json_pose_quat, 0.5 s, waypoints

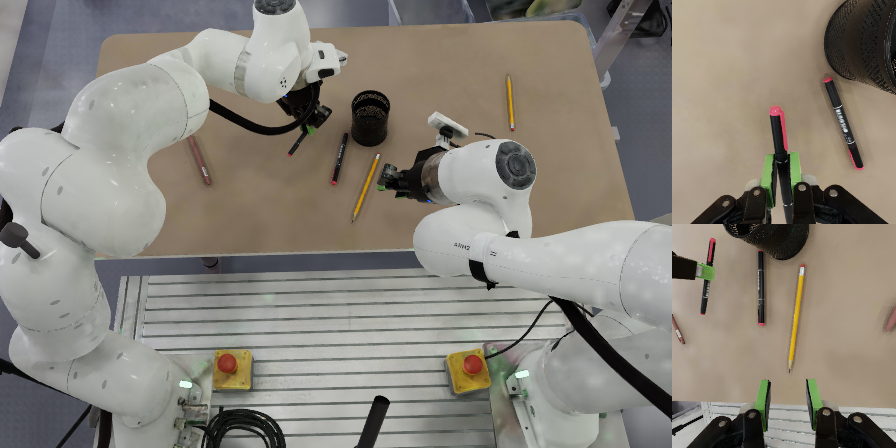R 330 -87 134, 35 42 -84, -18 -85 -50, 31. L 523 78 66, -4 -9 -99, -54 -83 10, 10. Camera -178 18 1119, 41 0 -91, -3 -100 -2
{"right": {"position": [0.330, -0.087, 0.134], "rotation": [0.243, -0.949, 0.133, -0.149], "gripper": 0.031}, "left": {"position": [0.523, 0.078, 0.066], "rotation": [0.052, 0.957, -0.284, -0.008], "gripper": 0.010}}

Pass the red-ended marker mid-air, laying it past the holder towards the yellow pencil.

{"right": {"position": [0.330, -0.087, 0.135], "rotation": [0.242, -0.949, 0.133, -0.150], "gripper": 0.032}, "left": {"position": [0.423, -0.011, 0.087], "rotation": [0.189, 0.968, -0.167, -0.019], "gripper": 0.000}}
